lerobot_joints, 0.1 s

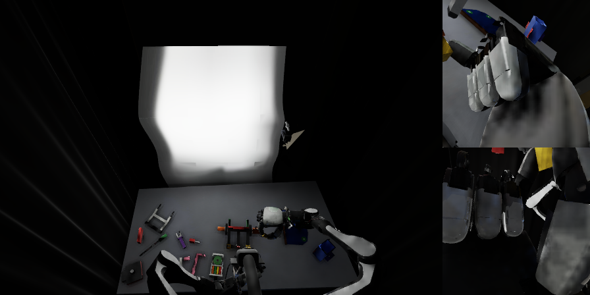R joints -42 -51 76 -64 64 5, 358 -158 165, -54 42 -73, -47 -87 -15, 16, tips 32 95 73, 33 53 78, 25 75 10, 40 75 -2, 55 74 -17. L joints 60 -99 58 -1 -50 -157, 319 -80 92, 88 -11 -47, -12 -99 2, 16, tips 35 -94 68, 35 -51 69, 16 -73 11, 31 -72 -4, 44 -72 -18. Camera -56 55 1193, 70 -2 -71, -4 -100 -2
{"right_j1.pos": -41.9, "right_j2.pos": -51.4, "right_j3.pos": 75.6, "right_j4.pos": -63.7, "right_j5.pos": 63.5, "right_j6.pos": 4.9, "right_grip.pos": 17, "right_thumb_x.pos": 31.7, "right_thumb_y.pos": 95.5, "right_thumb_z.pos": 73.2, "right_index_x.pos": 32.9, "right_index_y.pos": 53.2, "right_index_z.pos": 78.2, "right_middle_x.pos": 24.8, "right_middle_y.pos": 74.8, "right_middle_z.pos": 9.9, "right_ring_x.pos": 40.1, "right_ring_y.pos": 74.7, "right_ring_z.pos": -1.6, "right_little_x.pos": 55.1, "right_little_y.pos": 74.2, "right_little_z.pos": -17.5, "left_j1.pos": 60.4, "left_j2.pos": -99.2, "left_j3.pos": 57.7, "left_j4.pos": -0.7, "left_j5.pos": -49.7, "left_j6.pos": -157.1, "left_grip.pos": 17, "left_thumb_x.pos": 35.3, "left_thumb_y.pos": -94.3, "left_thumb_z.pos": 67.8, "left_index_x.pos": 34.5, "left_index_y.pos": -51.2, "left_index_z.pos": 69.4, "left_middle_x.pos": 16.2, "left_middle_y.pos": -72.7, "left_middle_z.pos": 10.9, "left_ring_x.pos": 30.5, "left_ring_y.pos": -72.4, "left_ring_z.pos": -3.5, "left_little_x.pos": 43.9, "left_little_y.pos": -71.9, "left_little_z.pos": -17.8}

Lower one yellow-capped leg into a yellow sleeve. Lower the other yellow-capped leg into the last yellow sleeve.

{"right_j1.pos": -41.9, "right_j2.pos": -51.4, "right_j3.pos": 75.6, "right_j4.pos": -63.7, "right_j5.pos": 63.5, "right_j6.pos": 4.9, "right_grip.pos": 0, "right_thumb_x.pos": 31.7, "right_thumb_y.pos": 96.3, "right_thumb_z.pos": 73.4, "right_index_x.pos": 32.9, "right_index_y.pos": 52.6, "right_index_z.pos": 78.5, "right_middle_x.pos": 24.8, "right_middle_y.pos": 74.8, "right_middle_z.pos": 9.9, "right_ring_x.pos": 40.1, "right_ring_y.pos": 74.7, "right_ring_z.pos": -1.6, "right_little_x.pos": 55.1, "right_little_y.pos": 74.2, "right_little_z.pos": -17.5, "left_j1.pos": 60.6, "left_j2.pos": -99.7, "left_j3.pos": 58.7, "left_j4.pos": -0.2, "left_j5.pos": -49.7, "left_j6.pos": -157.9, "left_grip.pos": 0, "left_thumb_x.pos": 35.3, "left_thumb_y.pos": -94.6, "left_thumb_z.pos": 67.8, "left_index_x.pos": 34.5, "left_index_y.pos": -51.0, "left_index_z.pos": 69.5, "left_middle_x.pos": 16.2, "left_middle_y.pos": -72.7, "left_middle_z.pos": 10.9, "left_ring_x.pos": 30.5, "left_ring_y.pos": -72.4, "left_ring_z.pos": -3.5, "left_little_x.pos": 44.0, "left_little_y.pos": -71.9, "left_little_z.pos": -17.7}
